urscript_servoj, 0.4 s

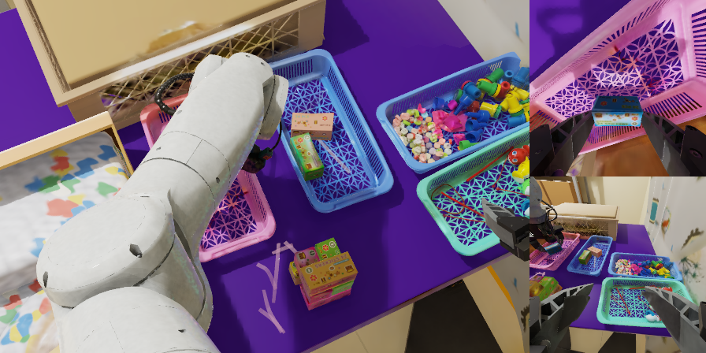R joints -148 -75 93 -132 10 17 -1, 262 -209 173, 81 12 -58, 15 -99 1, 79. L joints 37 -78 -6 -45 42 15 -67, 493 163 33, 16 30 -94, -87 49 1, 60. Camera 66 187 869, 42 -14 -90, -33 -94 -1
servoj([-2.5891, -1.3145, 1.6254, -2.3015, 0.1816, 0.2932, -0.0139]) # right
rq_move(0) # right
servoj([0.6517, -1.3591, -0.1110, -0.7879, 0.7369, 0.2620, -1.1674]) # left
rq_move(61) # left

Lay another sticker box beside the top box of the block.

servoj([0.5843, -1.1453, -0.0343, -1.3780, 0.8083, 0.2857, -1.3615]) # left
rq_move(81) # left
